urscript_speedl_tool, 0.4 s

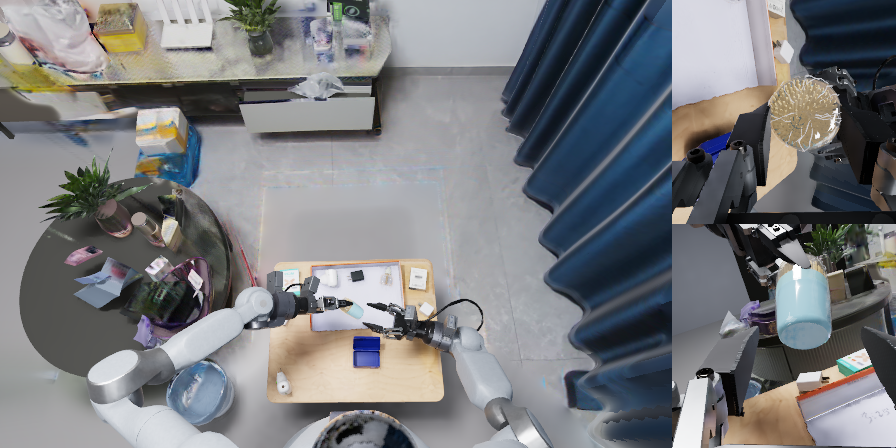R 65 1340 350, -96 -11 26, 22 29 93, 63. L 2 1315 371, 80 57 17, 59 -81 -7, 40. Camera 1535, -2 90 43, 100 2 0

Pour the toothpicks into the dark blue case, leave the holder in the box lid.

speedl(in_tool([-0.001, -0.002, 0.035, 0.00, 0.00, 0.00]), a=5) # right
rq_move(90) # right
speedl(in_tool([0.000, 0.000, 0.000, 0.00, 0.00, 0.00]), a=5) # left
rq_move(255) # left
